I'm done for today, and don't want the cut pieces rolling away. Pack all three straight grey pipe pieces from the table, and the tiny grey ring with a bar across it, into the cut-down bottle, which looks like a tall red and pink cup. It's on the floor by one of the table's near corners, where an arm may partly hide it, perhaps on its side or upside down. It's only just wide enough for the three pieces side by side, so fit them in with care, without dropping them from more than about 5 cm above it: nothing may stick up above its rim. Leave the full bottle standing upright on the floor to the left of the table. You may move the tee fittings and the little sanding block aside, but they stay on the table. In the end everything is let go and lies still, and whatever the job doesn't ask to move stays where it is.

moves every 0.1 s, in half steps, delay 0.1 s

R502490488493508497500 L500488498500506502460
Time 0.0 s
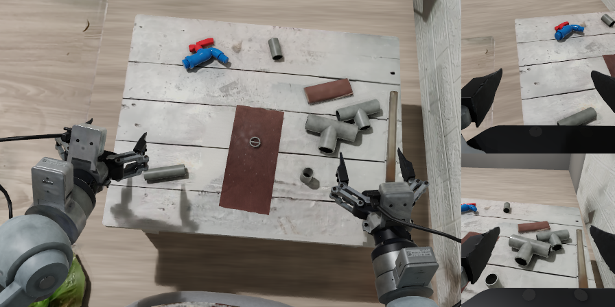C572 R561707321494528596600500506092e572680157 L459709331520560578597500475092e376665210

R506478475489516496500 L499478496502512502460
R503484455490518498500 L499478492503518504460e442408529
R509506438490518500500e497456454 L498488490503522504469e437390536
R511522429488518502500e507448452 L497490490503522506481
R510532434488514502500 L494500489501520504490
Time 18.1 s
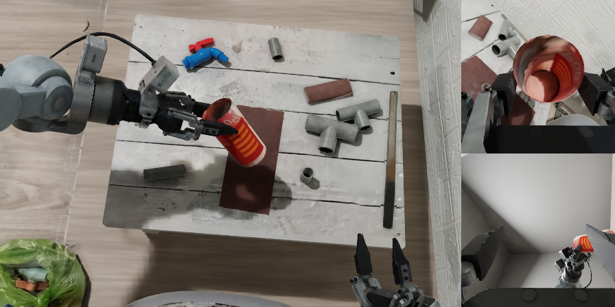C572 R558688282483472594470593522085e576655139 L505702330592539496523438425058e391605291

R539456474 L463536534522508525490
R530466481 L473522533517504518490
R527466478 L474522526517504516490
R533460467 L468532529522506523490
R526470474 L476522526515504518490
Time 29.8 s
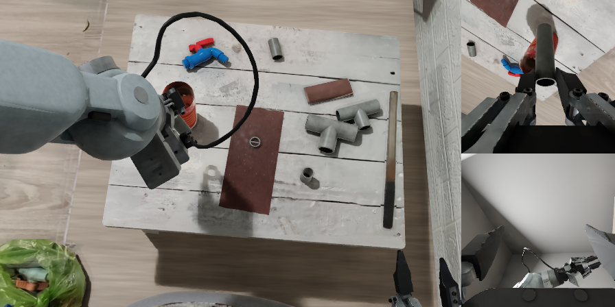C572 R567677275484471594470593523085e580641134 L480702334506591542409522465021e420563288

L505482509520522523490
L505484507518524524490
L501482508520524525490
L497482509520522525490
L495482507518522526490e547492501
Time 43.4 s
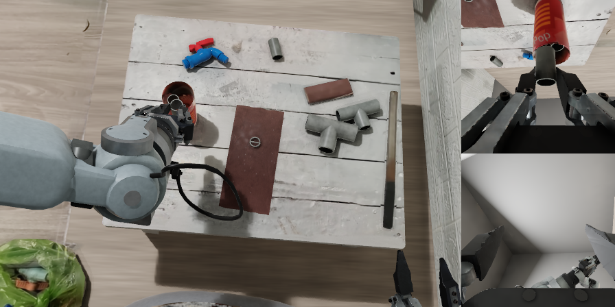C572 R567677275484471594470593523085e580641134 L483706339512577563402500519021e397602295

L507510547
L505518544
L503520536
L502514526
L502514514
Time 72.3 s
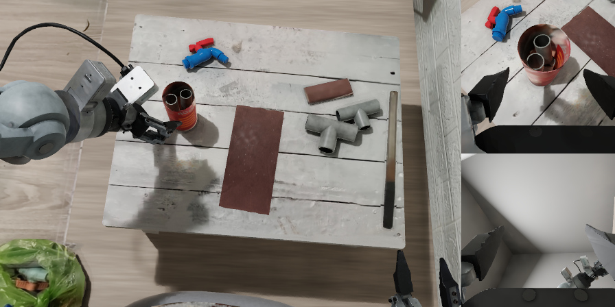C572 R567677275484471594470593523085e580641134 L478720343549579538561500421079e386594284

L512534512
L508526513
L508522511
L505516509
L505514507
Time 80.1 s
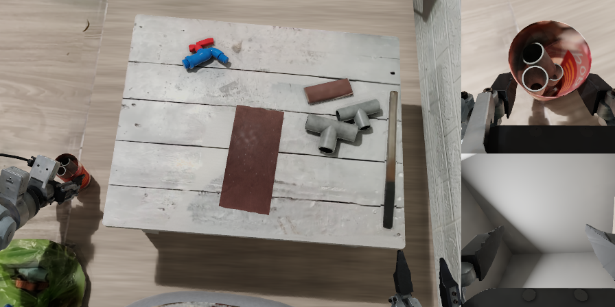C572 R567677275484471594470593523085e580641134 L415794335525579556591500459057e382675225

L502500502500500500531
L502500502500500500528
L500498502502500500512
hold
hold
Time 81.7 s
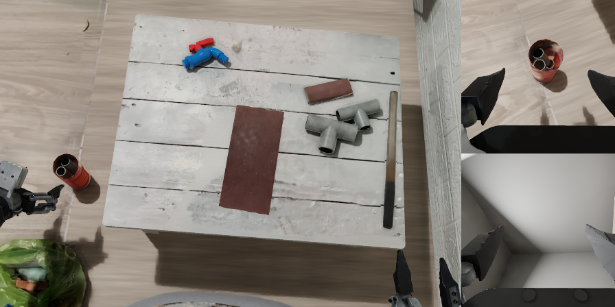C572 R567677275484471594470593523085e580641134 L408763324524579556592501460087e366647217

L512478496
L505500495
hold
hold
hold
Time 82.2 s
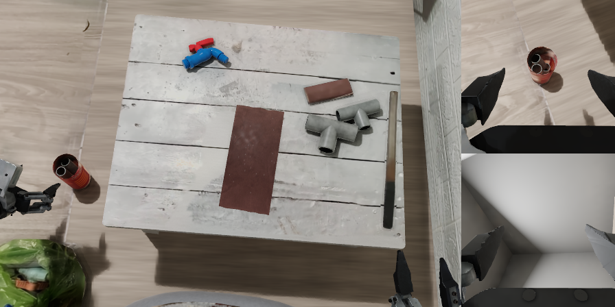C572 R567677275484471594470593523085e580641134 L410760323525579556591500459087e363640218

hold
hold
hold
hold
hold
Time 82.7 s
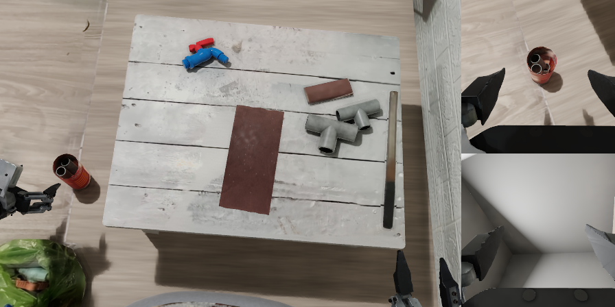C572 R567677275484471594470593523085e580641134 L410760323525579556591500459087e363640218

hold
hold
hold
hold
hold
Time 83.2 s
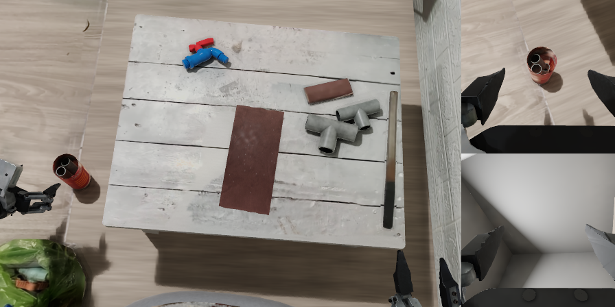C572 R567677275484471594470593523085e580641134 L410760323525579556591500459087e363640218

done
